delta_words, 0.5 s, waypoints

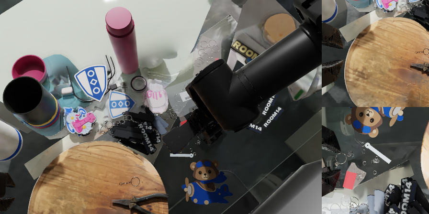R 114 945 205, 0 100 0, -59 0 81, 34. L -354 826 34, 26 97 3, 8 1 -100, 23. Camera 976, 0 96 28, 100 0 0

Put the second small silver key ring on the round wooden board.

R right 8 ccw 4 close 1 L right 0 tipaway 0 open 1
